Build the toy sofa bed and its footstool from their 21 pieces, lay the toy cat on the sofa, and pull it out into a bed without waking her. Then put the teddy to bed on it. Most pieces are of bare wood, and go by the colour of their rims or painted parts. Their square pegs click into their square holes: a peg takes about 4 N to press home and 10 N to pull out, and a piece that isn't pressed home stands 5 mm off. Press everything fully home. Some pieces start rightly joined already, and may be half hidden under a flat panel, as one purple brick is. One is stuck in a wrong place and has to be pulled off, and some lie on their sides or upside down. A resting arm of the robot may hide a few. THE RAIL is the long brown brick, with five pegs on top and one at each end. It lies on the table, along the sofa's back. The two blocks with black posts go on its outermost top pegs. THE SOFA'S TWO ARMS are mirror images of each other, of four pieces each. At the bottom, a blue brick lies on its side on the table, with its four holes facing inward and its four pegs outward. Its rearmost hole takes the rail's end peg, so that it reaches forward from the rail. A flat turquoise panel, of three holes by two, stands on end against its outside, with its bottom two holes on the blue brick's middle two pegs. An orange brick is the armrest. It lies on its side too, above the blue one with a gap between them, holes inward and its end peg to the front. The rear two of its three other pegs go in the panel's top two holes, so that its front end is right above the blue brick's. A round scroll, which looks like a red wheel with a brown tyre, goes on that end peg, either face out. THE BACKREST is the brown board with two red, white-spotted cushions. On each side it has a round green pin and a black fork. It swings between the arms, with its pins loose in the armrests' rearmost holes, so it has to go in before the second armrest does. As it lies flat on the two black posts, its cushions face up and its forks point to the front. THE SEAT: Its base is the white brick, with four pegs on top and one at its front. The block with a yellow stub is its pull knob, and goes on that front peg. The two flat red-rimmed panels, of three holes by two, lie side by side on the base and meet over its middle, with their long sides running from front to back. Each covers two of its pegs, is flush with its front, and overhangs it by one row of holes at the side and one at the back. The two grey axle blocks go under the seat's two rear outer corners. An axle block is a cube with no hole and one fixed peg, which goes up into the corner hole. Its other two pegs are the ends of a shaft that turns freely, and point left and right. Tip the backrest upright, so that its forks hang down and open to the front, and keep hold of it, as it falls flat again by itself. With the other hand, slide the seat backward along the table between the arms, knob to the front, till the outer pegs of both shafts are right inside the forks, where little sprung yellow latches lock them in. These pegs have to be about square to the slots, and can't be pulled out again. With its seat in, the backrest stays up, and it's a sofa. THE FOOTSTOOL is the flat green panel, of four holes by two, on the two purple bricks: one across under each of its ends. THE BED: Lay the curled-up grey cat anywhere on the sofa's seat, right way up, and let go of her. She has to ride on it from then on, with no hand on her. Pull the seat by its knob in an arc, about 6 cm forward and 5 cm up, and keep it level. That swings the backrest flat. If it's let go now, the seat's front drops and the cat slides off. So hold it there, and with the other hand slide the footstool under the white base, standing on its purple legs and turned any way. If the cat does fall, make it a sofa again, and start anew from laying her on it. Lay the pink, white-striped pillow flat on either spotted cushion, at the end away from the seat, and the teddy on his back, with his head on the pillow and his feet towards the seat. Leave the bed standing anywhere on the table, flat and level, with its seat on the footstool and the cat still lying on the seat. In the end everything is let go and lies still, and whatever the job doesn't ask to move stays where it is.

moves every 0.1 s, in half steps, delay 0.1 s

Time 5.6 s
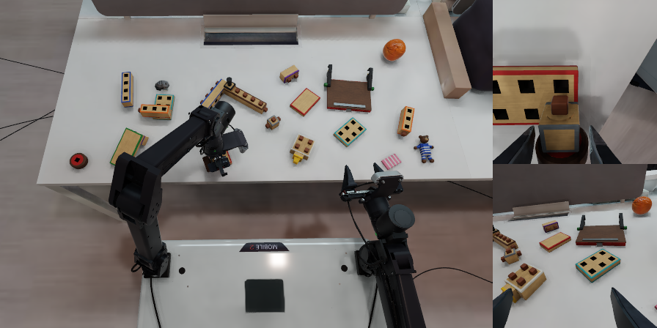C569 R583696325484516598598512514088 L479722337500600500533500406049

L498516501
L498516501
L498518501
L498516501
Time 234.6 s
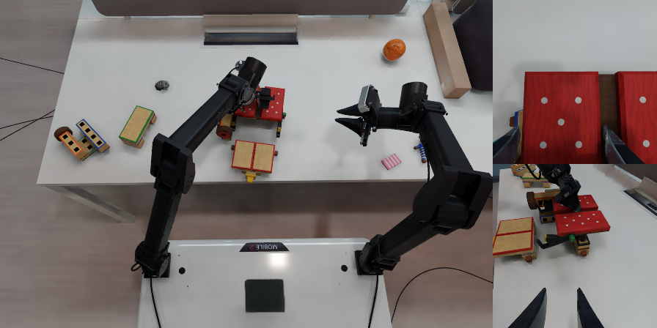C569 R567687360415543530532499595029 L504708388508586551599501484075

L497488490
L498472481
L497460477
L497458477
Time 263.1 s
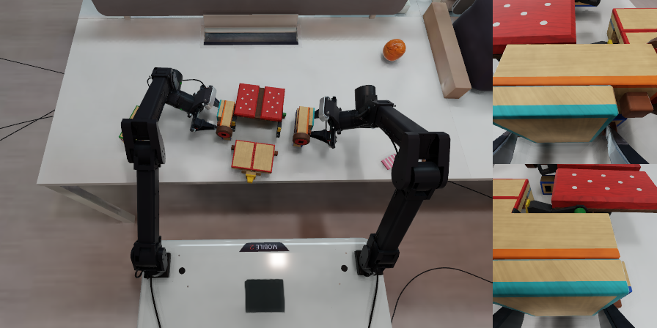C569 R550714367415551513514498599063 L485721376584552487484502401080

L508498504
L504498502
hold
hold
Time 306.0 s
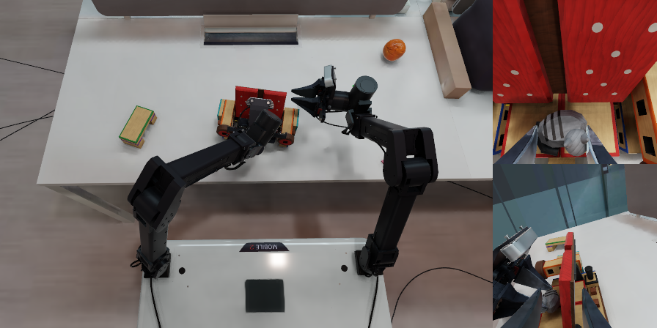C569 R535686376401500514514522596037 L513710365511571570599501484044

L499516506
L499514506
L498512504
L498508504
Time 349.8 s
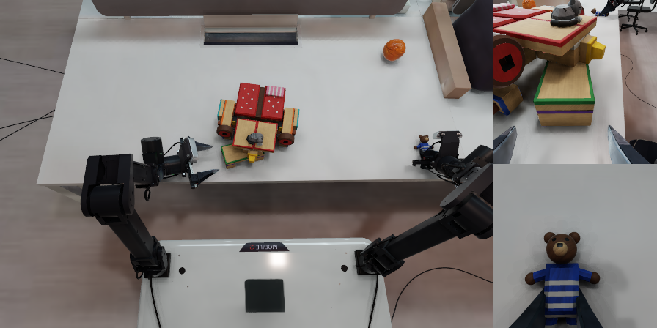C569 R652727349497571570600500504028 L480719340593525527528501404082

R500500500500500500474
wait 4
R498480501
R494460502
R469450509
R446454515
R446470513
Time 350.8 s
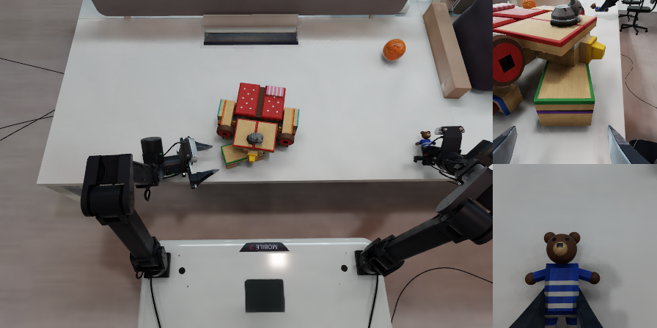C569 R649720350498571570600499504028 L480719340593525527528501404082

R446478510497504503490
R440478512497506503490
R430474515
R455482508
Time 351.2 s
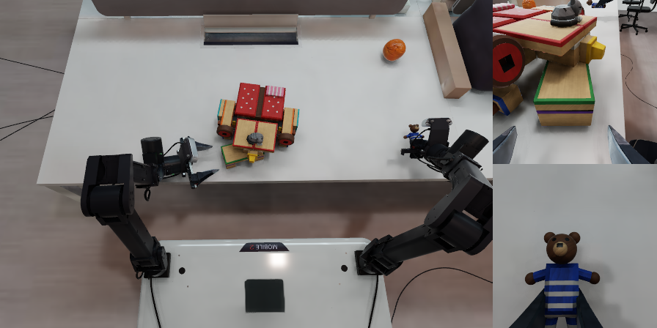C569 R637715354498572569600499504028 L480719340593525527528501404082

R457484507498506501490
R446482510498506501490
R430476515
R458484508500504500490
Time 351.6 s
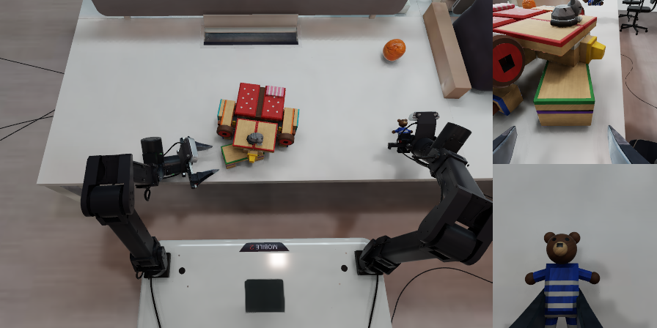C569 R626712356499572569600499503028 L480719340593525527528501404082

R458486508500506500490
R446484510498508501490
R430476515
R458484508
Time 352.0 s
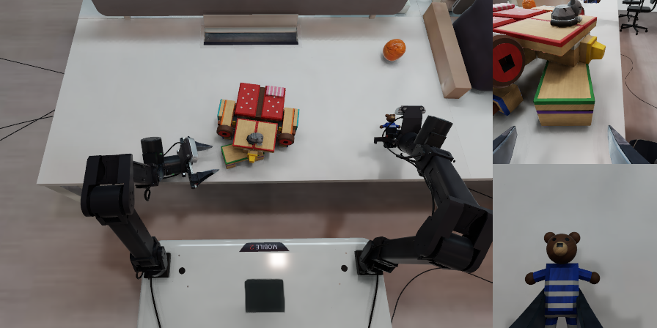C569 R615709359500572569600499501028 L480719340593525527528501404082

R459482510
R447478514502506499490
R433474518503506500490
R462480513501506502490
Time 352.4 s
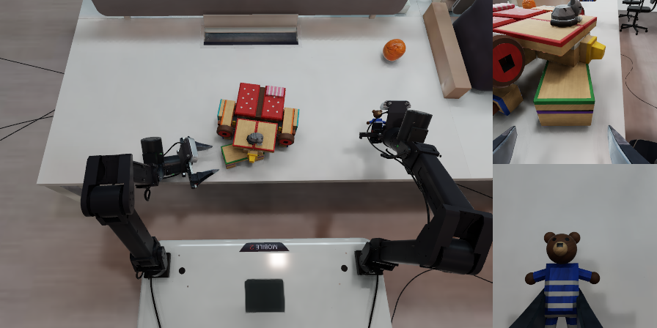C569 R604706361500573569600499500028 L480719340593525527528501404082

R463482512500506500490
R447482514500506500490
R430480518
R459488513500506500490
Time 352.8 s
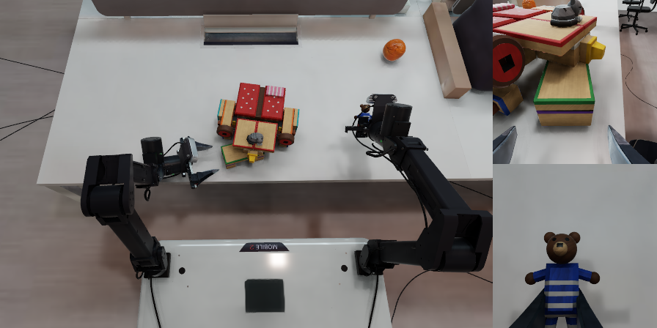C569 R593703364501573569600500499028 L480719340593525527528501404082

R462488513500508500490
R450488515499508498490
R433484518
R460488511
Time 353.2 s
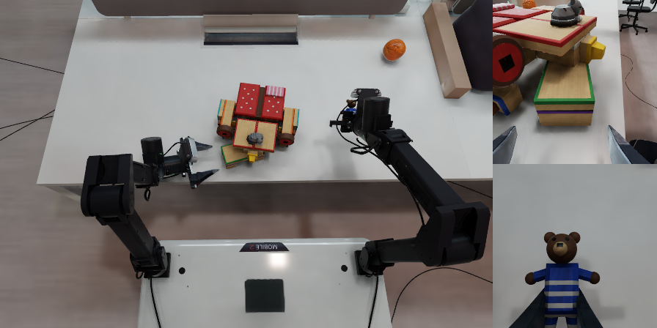C569 R582700367502573568600500497028 L480719340593525527528501404082

R463490512502508499490
R450488515502508499490
R430486518500506500490
R459490513500506500490
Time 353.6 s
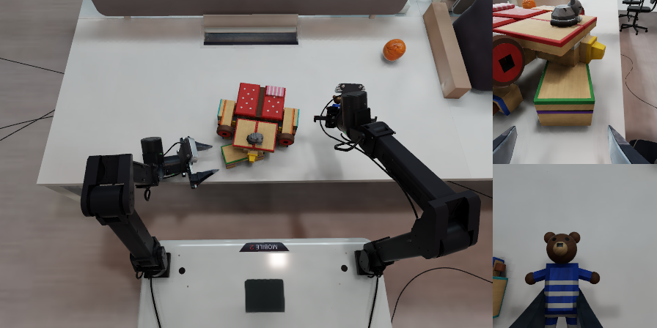C569 R571699370503573568600500496028 L480719340593525527528501404082

R463492512500508500490
R451492516502508499490
R433490518
R460492511
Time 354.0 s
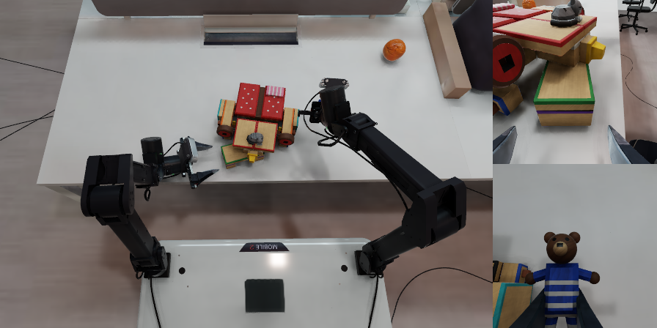C569 R560698372504573568600500494028 L480719340593525527528501404082

R463492512500506497490
R450492517500508497490
R431492517500506500490
R461494509
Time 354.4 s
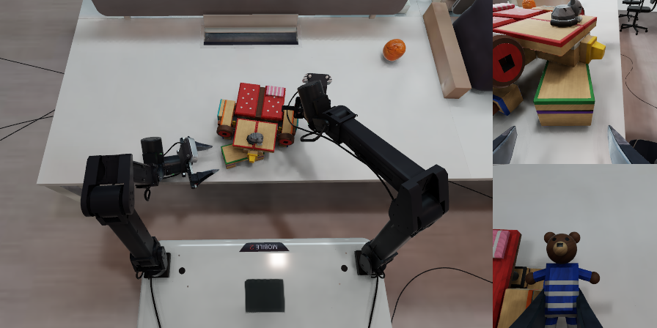C569 R549697376505573568600500492028 L480719340593525527528501404082

R466494512500506497490
R451492519500508497490
R433494518500506497490
R459496507
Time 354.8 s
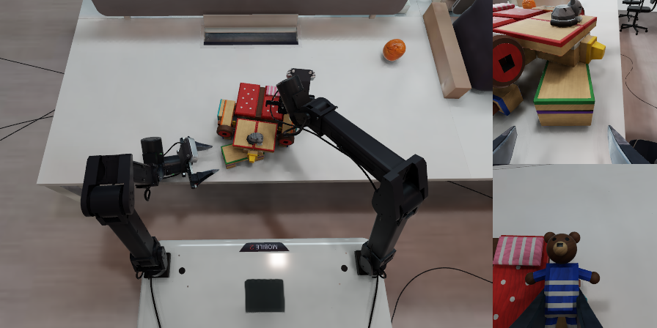C569 R538696379506573568600501490028 L480719340593525527528501404082

R472500507500506497490
R469500512503508497490
R462502510503506497490
R468502505
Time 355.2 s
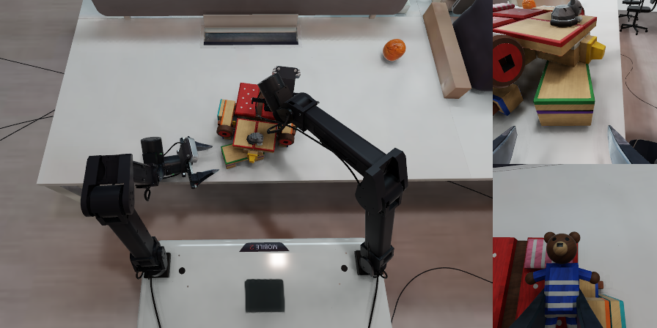C569 R529697381507574567599501489028 L480719340593525527528501404082

R488498504
R503504503
R505512503
R503514503
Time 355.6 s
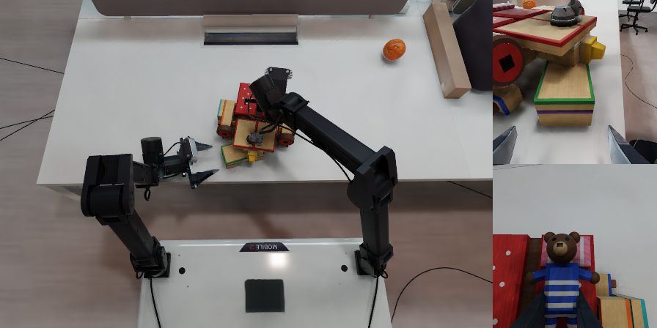C569 R525699381507574567599501488028 L480719340593525527528501404082

R503514503
R503510503
R503508503
R504506502
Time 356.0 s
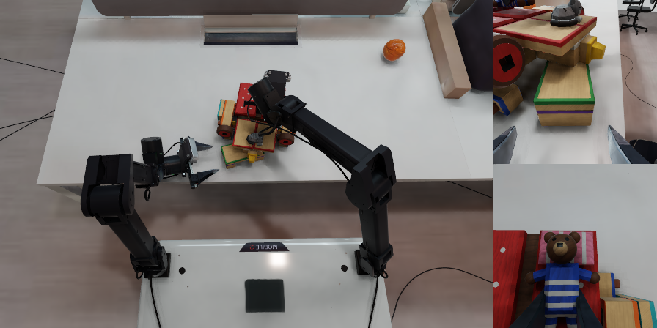C569 R525702381508574567599501488028 L480719340593525527528501404082

R504504502
R505502503
R505502503
R507502502
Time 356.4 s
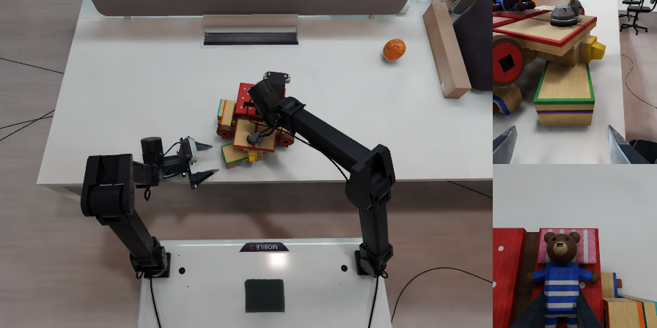C569 R524703381507574567599501488028 L480719340593525527528501404082

R507500502
R506500501
R506500501
R506500501
R506500501
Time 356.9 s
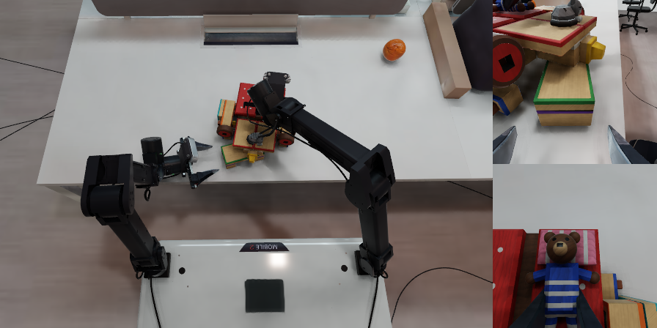C569 R524703381508573568599501488028 L480719340593525527528501404082

R504498499
R503498500
hold
hold
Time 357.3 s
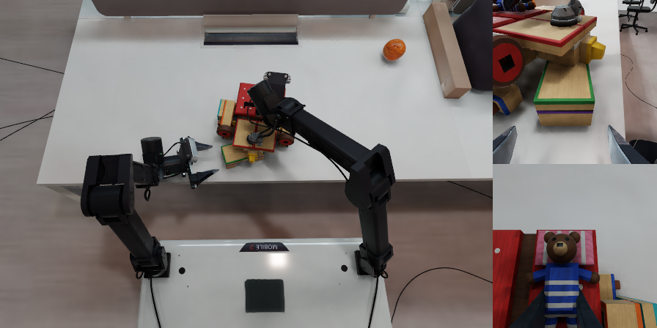C569 R525703381509573568599500487028 L480719340593525527528501404082

R500500500500500500514
R500500500500500500513
R500500500500500500511
hold
hold
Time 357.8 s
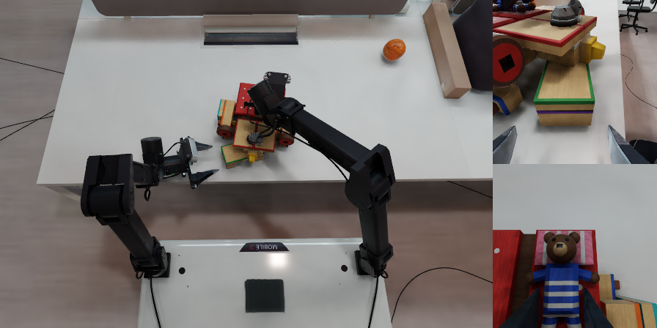C569 R525703381509573568599500487040 L480719340593525527528501404082

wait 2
R500486490
R498472481
R496460475
R496454475
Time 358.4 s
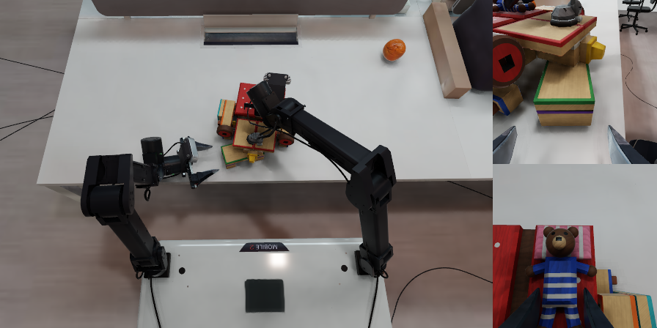C569 R525702379510574567599498487040 L480719340593525527528501404082

R497454477
R497456477
R511464476
R525472477
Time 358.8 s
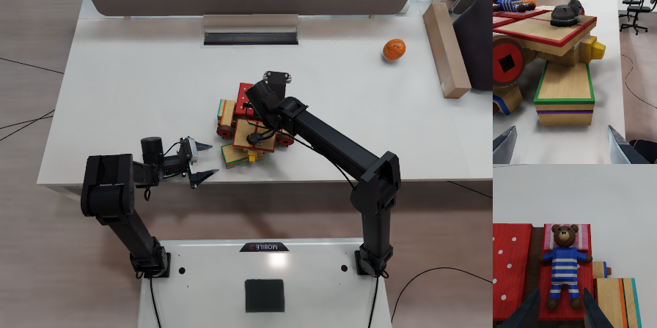C569 R524695375509573567599499488040 L480719340593525527528501404082

R544474472500502500540
R555472466500500500540
R558470461501500502525
R554472462501498502507
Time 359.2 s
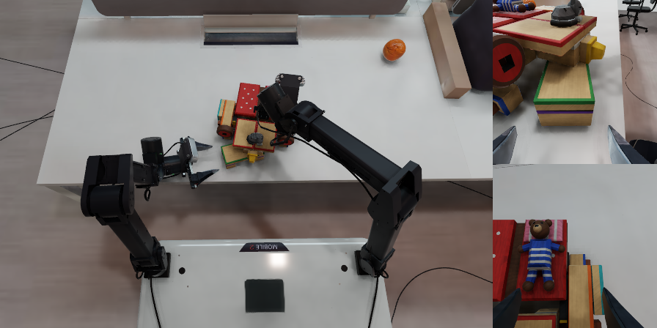C569 R534690368511573567599498486076 L480719340593525527528501404082

R540480470
R533484474
R528488477
R523486481
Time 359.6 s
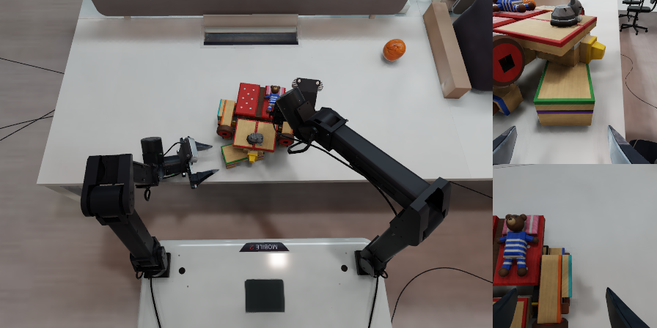C569 R543686362511573567599498486080 L480719340593525527528501404082

R519490485
R511494488
R508496491
R508496491
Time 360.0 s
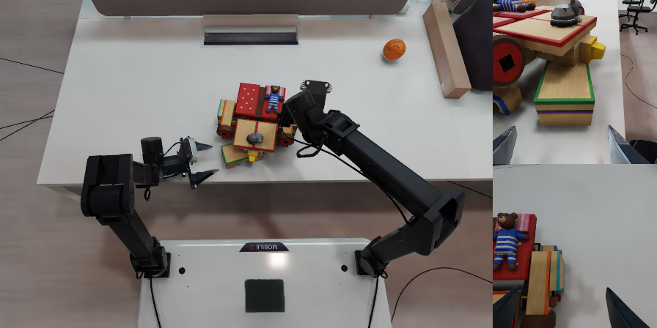C569 R546684360511573568599499486080 L480719340593525527528501404082

R510496490
R508496488
R507496489
R505496493
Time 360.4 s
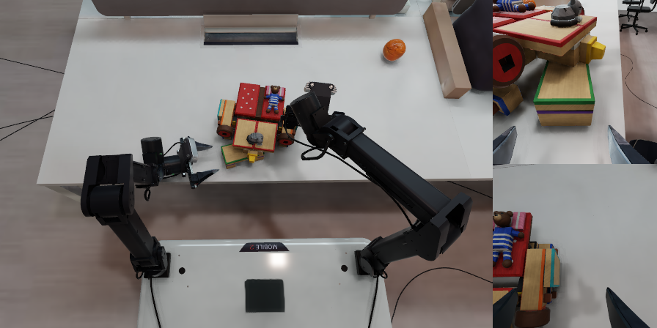C569 R549683358510573568599499486080 L480719340593525527528501404082

R502498496
hold
hold
hold
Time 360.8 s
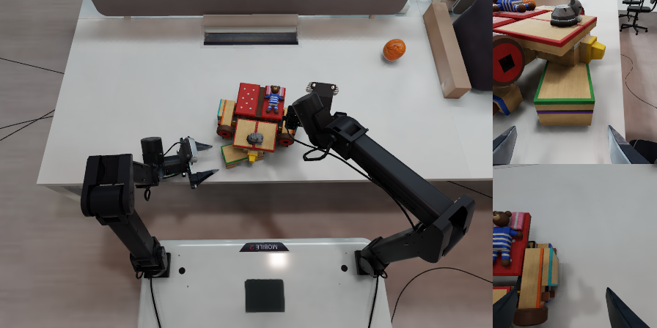C569 R549683357510573568599499486080 L480719340593525527528501404082

hold
hold
hold
hold
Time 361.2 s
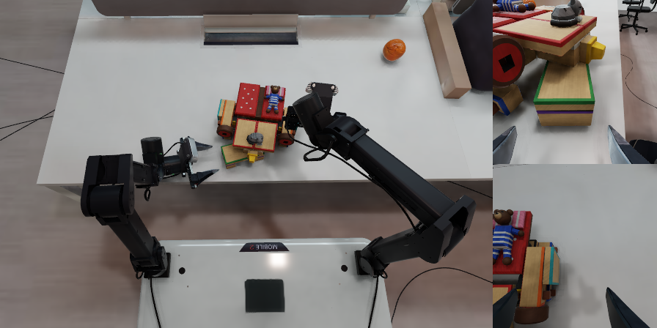C569 R549683357509573568599499487080 L480719340593525527528501404082

hold
hold
hold
hold
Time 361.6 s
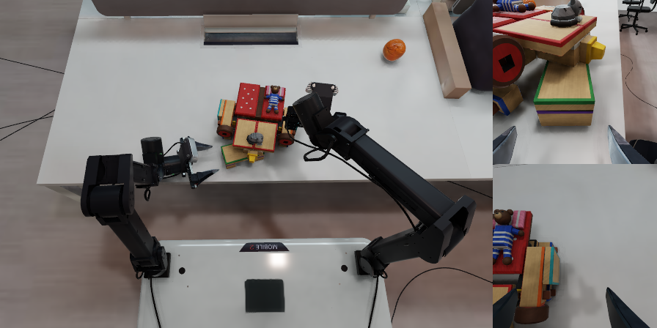C569 R549683357509573568599499487080 L480719340593525527528501404082

hold
hold
hold
hold
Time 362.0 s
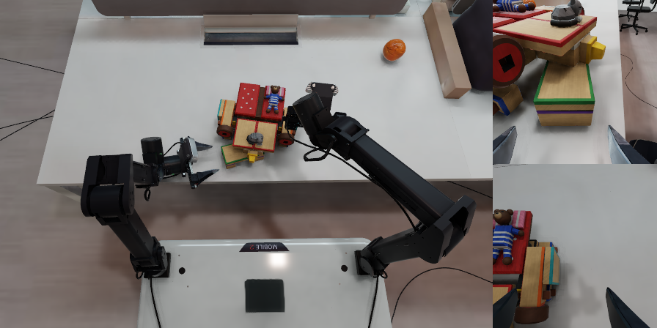C569 R549683357509573568599499487080 L480719340593525527528501404082

hold
hold
hold
hold
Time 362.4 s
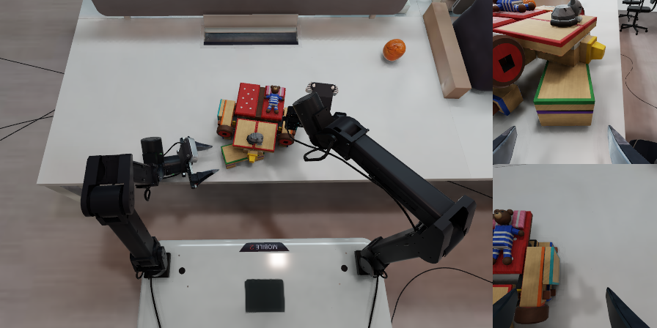C569 R549683357509573568599499487080 L480719340593525527528501404082

done
